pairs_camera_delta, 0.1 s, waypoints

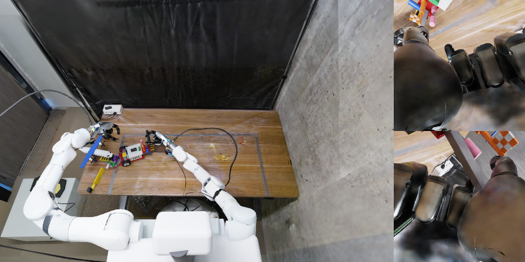R -339 59 1404, -96 21 19, 7 82 -57, 36, tips -30 -138 240, -27 -183 241, -7 -144 142, 13 -146 138, 32 -150 128. L -474 33 1246, 32 56 77, -15 -77 62, 33, tips -34 147 232, -34 189 233, -12 152 144, 5 158 133, 24 162 123. Camera 1373, 2 -55 -83

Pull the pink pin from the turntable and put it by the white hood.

R: position x=+3 y=-1 z=+0 rotation rx=+0.0 ry=-0.7 rz=+0.1 grip=+2 thumb thumb_x=+0 thumb_y=+0 thumb_z=+0 index index_x=+0 index_y=+0 index_z=+0 ring ring_x=+0 ring_y=+0 ring_z=+0 little little_x=+0 little_y=+0 little_z=+0 | L: position x=+0 y=+0 z=+0 rotation rx=+0.0 ry=-0.3 rz=+0.5 grip=+2 thumb thumb_x=+0 thumb_y=+0 thumb_z=+0 index index_x=+0 index_y=-1 index_z=+0 middle middle_x=+0 middle_y=+0 middle_z=+0
